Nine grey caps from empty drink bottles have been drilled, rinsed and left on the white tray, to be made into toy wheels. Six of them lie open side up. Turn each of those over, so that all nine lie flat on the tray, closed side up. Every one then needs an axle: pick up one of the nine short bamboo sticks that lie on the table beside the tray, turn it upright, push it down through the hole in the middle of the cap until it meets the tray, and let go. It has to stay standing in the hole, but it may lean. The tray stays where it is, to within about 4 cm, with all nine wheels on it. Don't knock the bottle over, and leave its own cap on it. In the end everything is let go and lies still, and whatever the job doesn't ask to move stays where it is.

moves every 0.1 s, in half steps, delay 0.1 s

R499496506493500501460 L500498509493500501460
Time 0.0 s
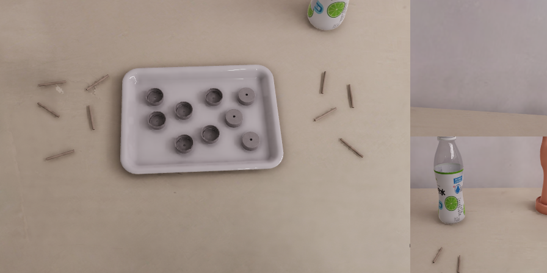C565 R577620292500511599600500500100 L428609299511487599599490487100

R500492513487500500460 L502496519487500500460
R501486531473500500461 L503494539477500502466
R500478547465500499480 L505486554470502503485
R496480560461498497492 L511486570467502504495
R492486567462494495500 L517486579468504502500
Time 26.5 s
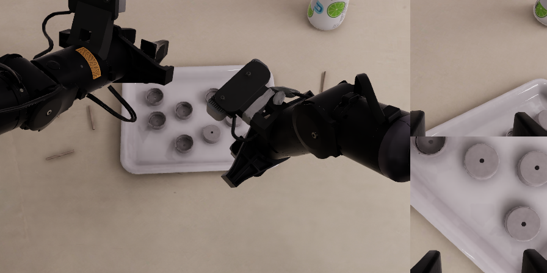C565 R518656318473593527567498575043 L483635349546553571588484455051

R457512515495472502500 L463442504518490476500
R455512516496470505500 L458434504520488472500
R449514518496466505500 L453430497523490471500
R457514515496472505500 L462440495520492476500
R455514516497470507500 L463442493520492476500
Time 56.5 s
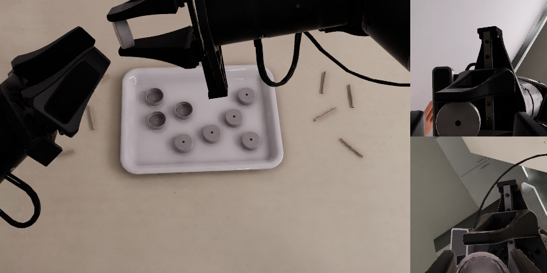C565 R479591317403525496524584451028 L478588312570464562541450424052

R497472492506500505504
R496474494505500504500
R497482496504500502490
R498492499
R500500500500500500504
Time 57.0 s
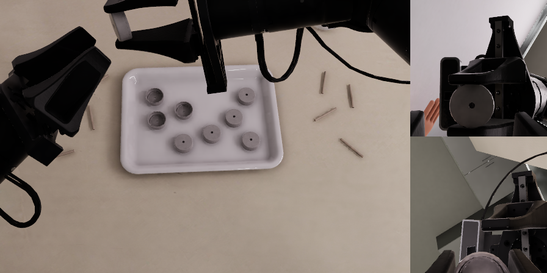C565 R479587316403523497522586453028 L478588312570464562541450424052

hold
R500504500500500500490
hold
R500504500500500500504
hold
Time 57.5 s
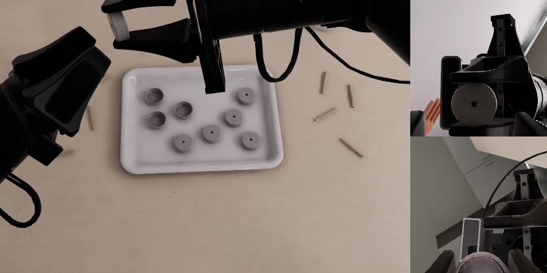C565 R479587316403523496522586453028 L478588312570464562541450424052

R500502500500500500490 L512492508501500498495
L525484517503500499495
R500502500500500500504 L528482520503498499493
L524484520
R500502500500500500490 L515492516
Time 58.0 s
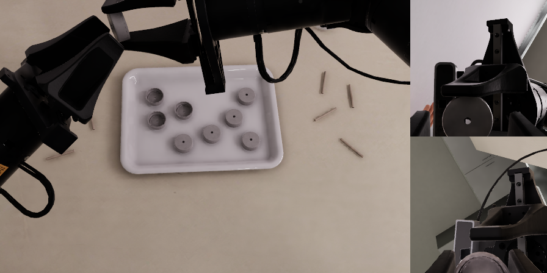C565 R479587316403523496522586453028 L482585315570462561541451423044

L508496511
R500500500500500500504 L505500504
L503500504
R500500500500500500490
hold
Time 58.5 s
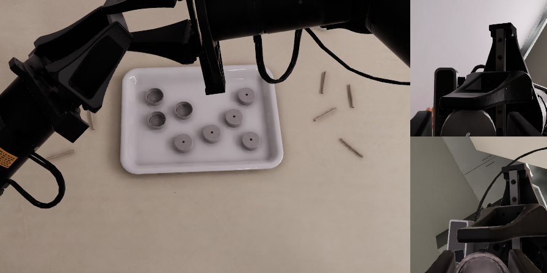C565 R479587316403523496522586453028 L483584316569462561541451423043

R500500500500500500504 L500500500499500502478
L500500500499500502478
R500500500500500500490 L500500500499500502488
L498500499500500500492
R500500500500500500504 L498500499500500500492
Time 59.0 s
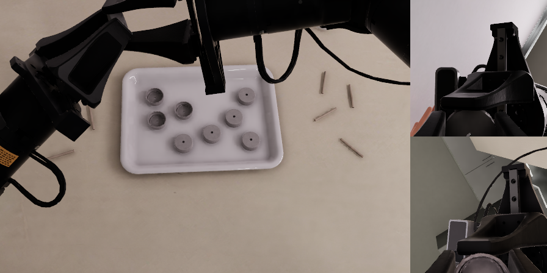C565 R479587316403523497522586453028 L483584317569463562541451424029

L498500499500500500493
R500500500500500500516
R500500500500500500516
R500500500500500500511
L499496497
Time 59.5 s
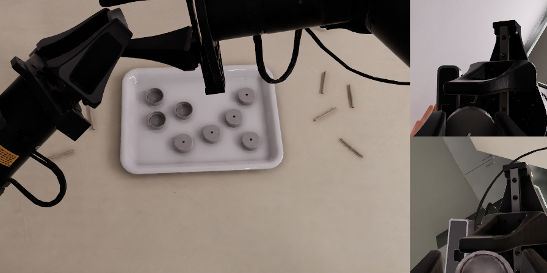C565 R479587316403523497522586453043 L483585317570464562542450424029

L499496497
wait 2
R515502514501502498500 L485508489499500502490
R531504528501506498500 L472520480
R547524540513508491500 L471542501492492512490
R557542547523508484500 L476556526487486523490
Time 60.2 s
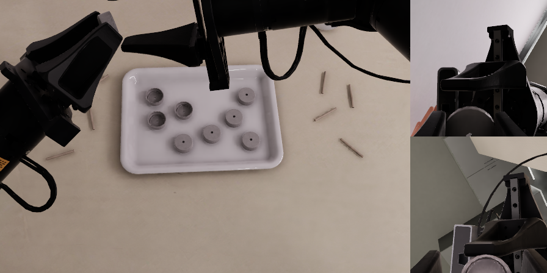C565 R482588319403523500520586454043 L480586315570465562543451424029

R544542532523504484500 L485546531488488521490
R534548521524500483500 L496544549486486524490
R528552516527498480500 L507540563487484527490
R526550515527498480500 L509534569490484526490
R529554518530498479500 L510542576486484529490
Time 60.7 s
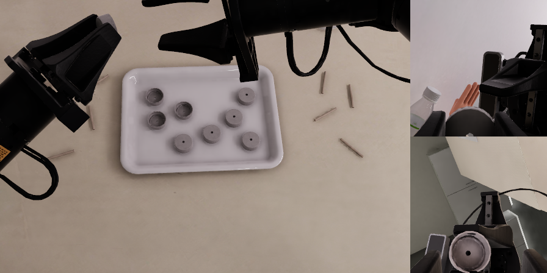C565 R489597323406533504530590469043 L480594324568481571557453432029

R533556518531498477500 L510546580484484530490
R532550517528498478500 L507544574485484526490
R532550516529496476500 L505548573484484528490
R535552515532494475500 L506552576482484529490
R533546514528494478500 L506546567483486525490
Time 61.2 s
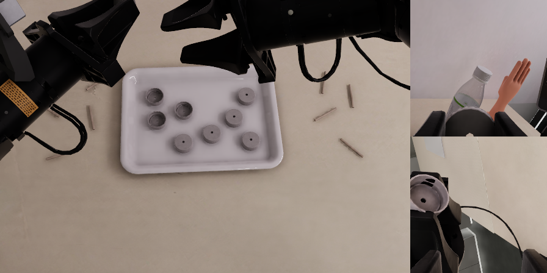C565 R494607325411544508543590487043 L482602338563500578571460442029

R536550513529494476500 L506552565482488529490
R540554515533492474500 L508560566480490533490
R534544512526494477500 L508552553483492527490
R539546512529490476500 L512560550479494530490
R543550512530488474500 L518566551478494532490
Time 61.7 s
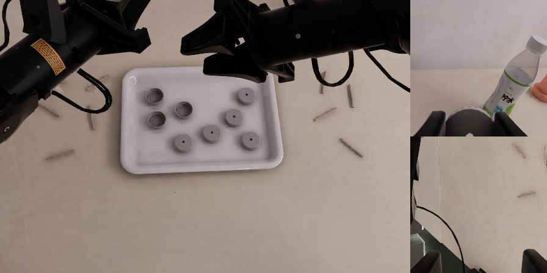C565 R499616327417554512555583506043 L483611350556521580581468452029

R537540511526490479500 L517552539482496524490
R540544508527488475500 L524560534480500528490
R543550507529486472500 L530568530476502531490
R552558507533482467500 L541578526473506538490
R555560506534478465500 L546586520469510541490
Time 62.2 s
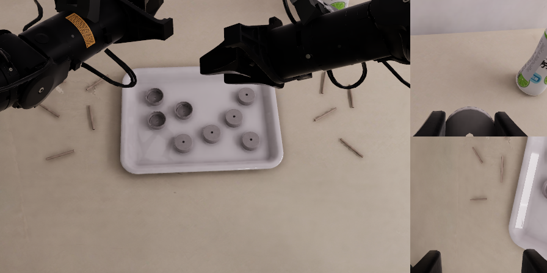C565 R506626327425564514565570528043 L487623358549543576587479456029

R556558507534476465500 L552586507470514539490
R557556505533474467500 L555584497468516538490
R558554503533474467500 L558582486469518536490
R556552503532472466500 L560580478469520536490
R557550501532470466500 L558578468470522534490
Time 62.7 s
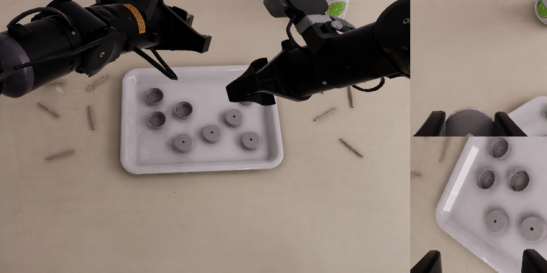C565 R516637327436575517570548554043 L497639358541568560586493450029

R557548501530470466500 L556578462470524534490
R558546499529470467500 L552578456469524532490
R554542499525470470500 L548576454471524528490
R542530500519478478500 L536560462478520523490
R538524500517480479500 L525556470484514515490
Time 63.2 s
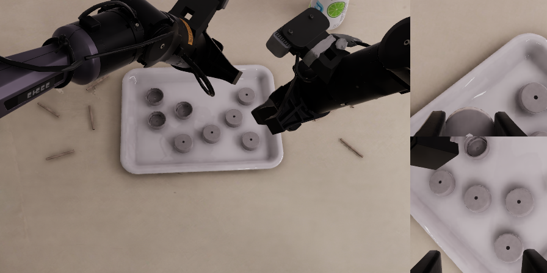C565 R526645326447583518563524574043 L506653351532585541578500438029

R536522499514482480500 L518552477489510510490
R536522499513484482500 L516550481490508506490
R531520499511486485500 L515544483493506505490
R526514501508490488500 L513532486494506504490
R523512502508490488500 L511526490
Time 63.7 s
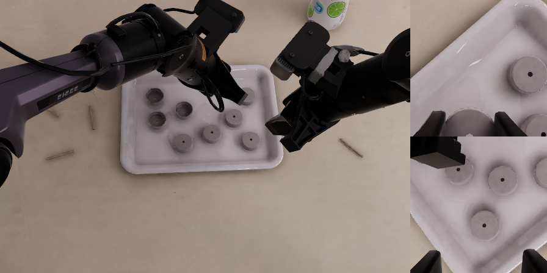C565 R530649325452586518555513582043 L507661348529589535576501435029

R523512502508490488500 L509524491
R526514501508490488500 L510524494
R527514500508488488500 L510526494
R521510501507492490500 L508524493
R521510501507492490500 L505520489
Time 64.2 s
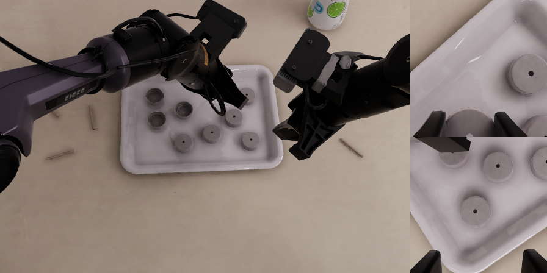C565 R533651325455588518549507587043 L508664349530589534575501434029

R521510501507492490500 L505516489
R520508501504494491500 L505516489
R516506503503496493500 L505514489
R512502503 L505514489
R512502503 L504512491
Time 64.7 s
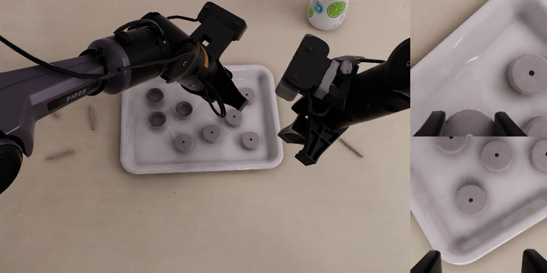C565 R534652324457589519546503589043 L508664348530589534575500434029

R512502503 L503508495
R510502503 L501504498
R507502503
R505500503
hold
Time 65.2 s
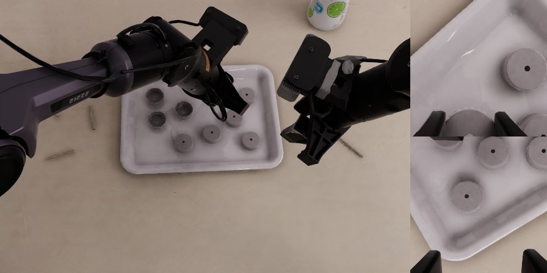C565 R535652325459589519546502589043 L508666347530590533575500433029

hold
hold
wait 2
L500516500
L500530500
L500538500
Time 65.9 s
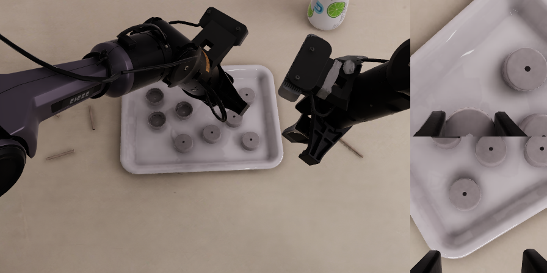C565 R536652325459589519546502589043 L509667347530589533574500433029

L498538499
L499528502
L499520502
L501510503
L499506502
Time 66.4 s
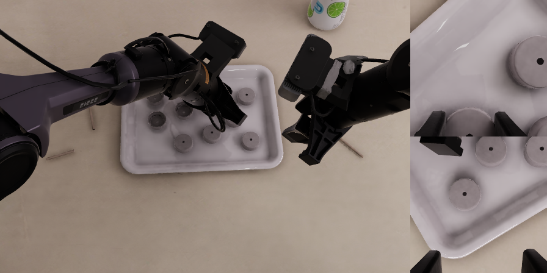C565 R536652325459589519546502589043 L509673347530589533574500433029

L497506501
L497506501
L496506500499498502514
L496506500499498502508
L497504501
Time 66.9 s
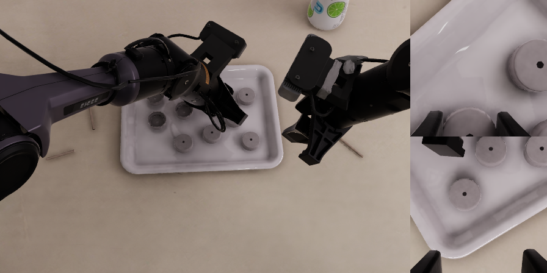C565 R536652325459589519546502589043 L509674347530589533575499433038

L497500501
hold
hold
hold
L500484500
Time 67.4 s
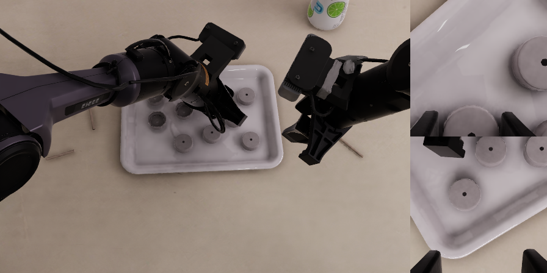C565 R536652325459589519546502589043 L508674347530590533575500434037

L502470501
L497442507504498497500
L493414514507496495500
L494418517508494493500
L482418529512490488500
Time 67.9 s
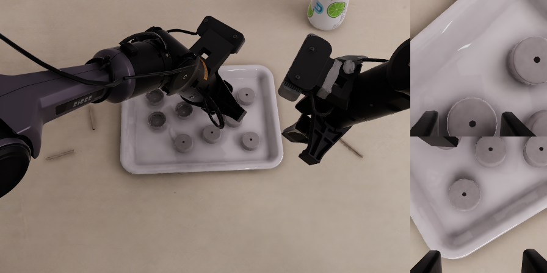C565 R536652325459589519546502589043 L508668347530589534575500434037

L468420538517484484500
L461426539517482484500
L453428542521480479500
L448428544523478475500
L459444536518484480500
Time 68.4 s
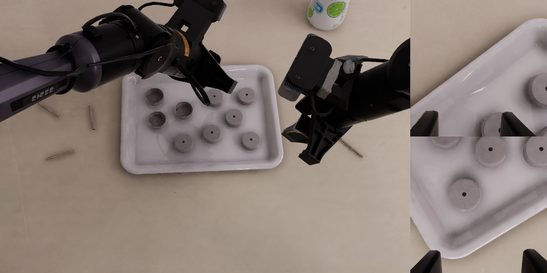C565 R536652325459589519546502589043 L502655353534583545581498442037

L457440535521482479515
L450434534523482475515
L458442527519484478509
R484502510 L454436527522484477500
R470502521500498500500 L449430524524482474500
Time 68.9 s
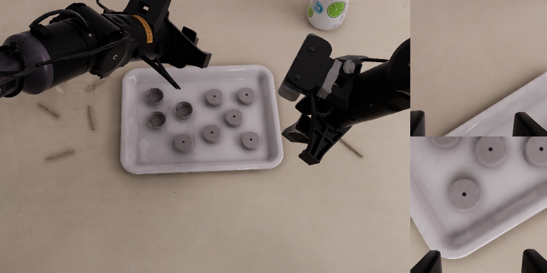C565 R535651326459589520546501589043 L492645359538571560588493453052

R471504519 L458440518521486479500
R455514525498494499500 L457438515521488479500
R441518530496492498500 L455438512522488477500
R433518532496490498500 L454438507522488477500
R427522532496490498500 L453436506523488475500
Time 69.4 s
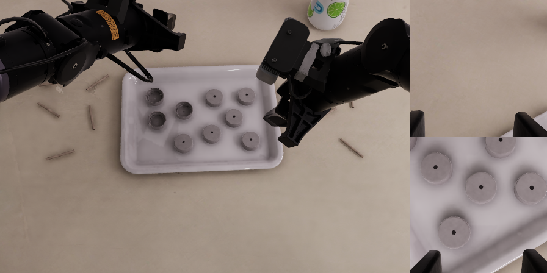C565 R526652333458588520544500590043 L484635361541557571590487459052

R423526527496490498500 L453434502523488475500
R419528526495490497500 L452434499523488475500
R445524513495494497500 L467450500518492482500
R443524508496494498500 L466450497518494482500
R434528508496492498500 L462446491518494480500
